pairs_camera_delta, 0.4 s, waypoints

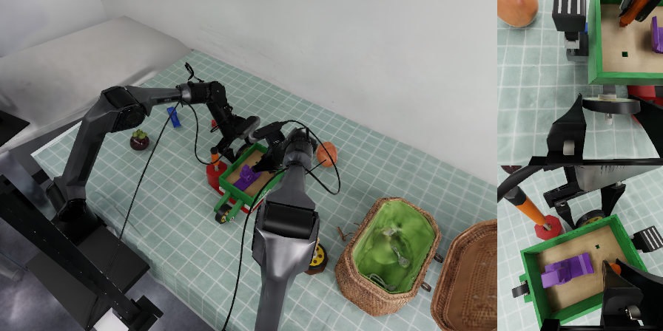R 58 -4 930, -25 20 95, 86 -41 31, 16. L -16 -34 1021, 40 78 48, -63 62 -47, 76. Camera 826, -1 -62 -79

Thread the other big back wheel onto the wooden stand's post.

R: grip=-9 | L: position x=-37 y=-24 z=+15 rotation rx=+0.0 ry=-0.5 rz=+0.2 grip=-11
